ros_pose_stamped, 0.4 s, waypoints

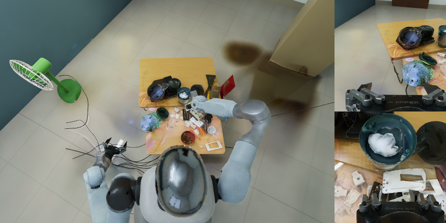R 586 -161 104, 36 4 -93, 29 -96 7, 58. L 301 335 244, 78 -20 -59, -25 -97 0, 104. Camera 4 32 1358, 40 -1 -92, -2 -100 0
right_pose: {position: {x: 0.5862, y: -0.1611, z: 0.1038}, orientation: {x: 0.971, y: 0.149, z: 0.184, w: 0.005}}
right_gripper: {position: 0.0582}
left_pose: {position: {x: 0.3006, y: 0.3346, z: 0.2443}, orientation: {x: 0.883, y: -0.112, z: 0.452, w: 0.059}}
left_gripper: {position: 0.1036}

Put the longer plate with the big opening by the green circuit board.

right_pose: {position: {x: 0.6001, y: -0.1519, z: 0.0960}, orientation: {x: 0.973, y: 0.150, z: 0.177, w: 0.008}}
